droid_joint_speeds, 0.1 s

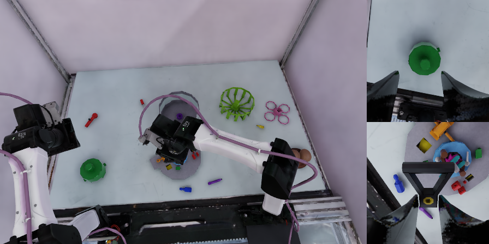R joints 58 105 91 -58 -4 -11, 204 18 137, 11 29 -95, 93 -37 0, 23. L joints 19 69 70 -61 2 4, 247 390 212, 49 12 -86, 25 -97 1, 55. Camera -91 5 923, 49 -2 -87, -7 -100 -1

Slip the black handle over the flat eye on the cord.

[0.09, 0.48, 0.57, -0.12, -0.16, -0.59, 0.86, 0.00, 0.00, 0.00, 0.00, 0.00, 0.00, 0.34]
